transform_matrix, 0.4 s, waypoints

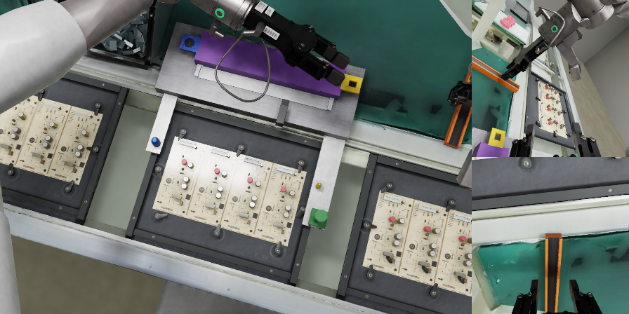R 482 -218 49, 16 -1 -99, 11 99 1, 41. L 442 2 155, -25 -95 -18, -73 7 68, 51. Camera 141 45 854, 20 8 -98, 27 -96 -2
right matrix: -0.980 0.115 0.161 0.482 0.114 0.993 -0.013 -0.218 -0.161 0.006 -0.987 0.049; gripper: 0.041
left matrix: 0.640 -0.726 -0.254 0.442 -0.301 0.067 -0.951 0.002 0.707 0.685 -0.176 0.155; gripper: 0.051

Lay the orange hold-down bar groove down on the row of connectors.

right matrix: -0.980 0.116 0.162 0.485 0.116 0.993 -0.013 -0.219 -0.162 0.006 -0.987 0.023; gripper: 0.042
left matrix: 0.677 -0.691 -0.253 0.442 -0.273 0.083 -0.958 -0.008 0.683 0.718 -0.132 0.162
